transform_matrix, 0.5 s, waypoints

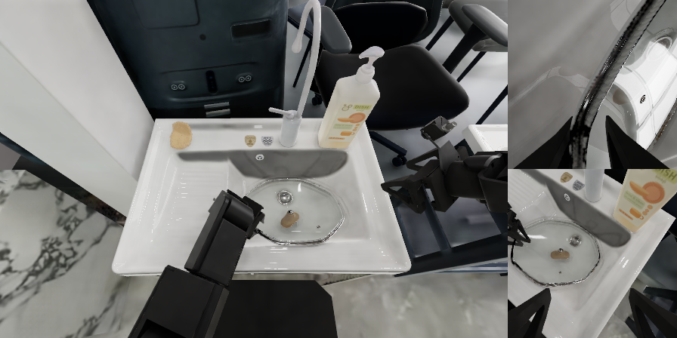R 433 -260 179, 49 37 -79, 61 -79 1, 79. L 406 18 -74, 1 -44 -90, 80 -54 27, 30. Base. Camera 217 26 568, 51 0 -86, 0 -100 0
right matrix: 0.621 0.612 0.491 0.433 0.487 -0.791 0.370 -0.260 0.615 0.009 -0.789 0.179; gripper: 0.079
left matrix: 0.603 0.798 0.006 0.406 0.719 -0.540 -0.438 0.018 -0.346 0.269 -0.899 -0.074; gripper: 0.030
base: 0.000 0.000 0.000

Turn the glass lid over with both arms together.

right matrix: 0.667 0.607 0.432 0.427 0.438 -0.788 0.432 -0.253 0.603 -0.099 -0.792 0.181; gripper: 0.043
left matrix: 0.603 0.794 0.070 0.415 0.720 -0.505 -0.477 0.017 -0.344 0.338 -0.876 -0.061; gripper: 0.019
